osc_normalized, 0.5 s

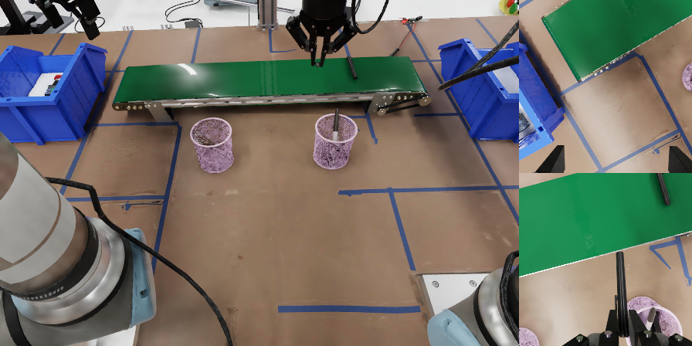R 487 -92 216, 15 -4 -99, -24 -97 0, 12. L 477 360 293, 4 -3 -100, -49 -87 0, 89. Camera -123 23 614, 63 1 -78, -1 -100 -3

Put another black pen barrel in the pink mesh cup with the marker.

[-0.468, -0.216, -0.092, 0.067, 0.243, -0.020, 0.99, 0.000, 0.000, 0.000, 0.000, 0.000, 0.000, -1.00]
